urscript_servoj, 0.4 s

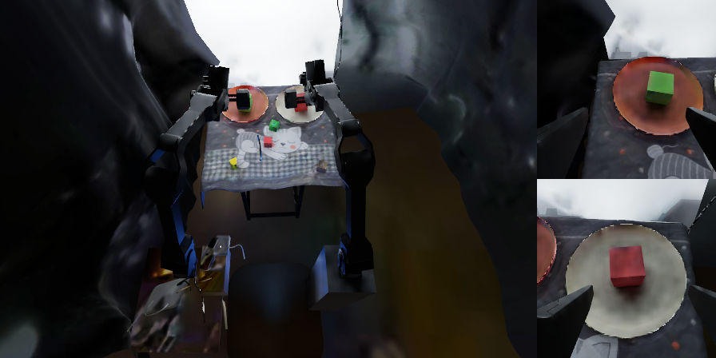R joints 11 127 107 -28 4 3, 581 -149 115, 67 6 -74, 10 -99 1, 86. L joints -15 111 91 -22 -14 -10, 533 149 169, 76 4 -65, 3 -100 -2, 85. Camera -190 -25 913, 48 2 -88, 0 -100 -2
servoj([0.1929, 2.2144, 1.8714, -0.4940, 0.0662, 0.0600]) # right
rq_move(0) # right
servoj([-0.2613, 1.9418, 1.5970, -0.3907, -0.2369, -0.1813]) # left
rq_move(2) # left

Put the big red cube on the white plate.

servoj([0.2037, 2.0601, 1.6725, -0.3808, 0.1421, 0.1178]) # right
